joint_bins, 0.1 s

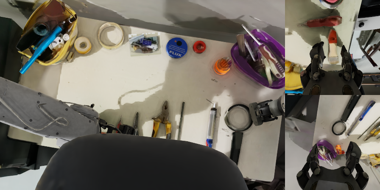R joints 51 -44 -78 -113 -149 -12 -39, 329 -317 151, -2 3 -100, -37 93 4, 94. L joints 2 -59 45 -115 36 3 -50, 208 152 15, 0 0 -100, -99 13 0, 51. Camera 183 -1 1047, 16 2 -99, 14 -99 0

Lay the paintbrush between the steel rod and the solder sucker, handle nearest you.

128 128 128 128 128 128 128 198 128 128 128 128 128 128 128 75
